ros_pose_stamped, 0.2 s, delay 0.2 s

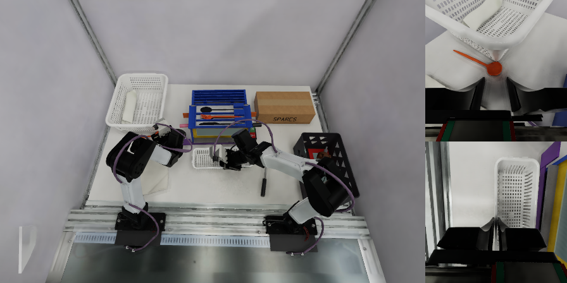R 226 -34 72, 4 69 -72, 99 5 10, 7. L 395 272 27, 75 57 -33, 60 -80 -1, 52. Camera -171 2 960, 51 2 -86, 3 -100 0
right_pose: {position: {x: 0.2258, y: -0.0340, z: 0.0724}, orientation: {x: -0.625, y: -0.686, z: -0.289, w: 0.236}}
right_gripper: {position: 0.0071}
left_pose: {position: {x: 0.3950, y: 0.2718, z: 0.0266}, orientation: {x: -0.773, y: -0.256, z: -0.549, w: 0.190}}
left_gripper: {position: 0.0522}

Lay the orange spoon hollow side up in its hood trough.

right_pose: {position: {x: 0.1861, y: -0.0481, z: 0.1172}, orientation: {x: -0.726, y: -0.570, z: -0.336, w: 0.187}}
right_gripper: {position: 0.0000}
left_pose: {position: {x: 0.4126, y: 0.2890, z: 0.0204}, orientation: {x: -0.769, y: -0.261, z: -0.551, w: 0.194}}
left_gripper: {position: 0.0524}
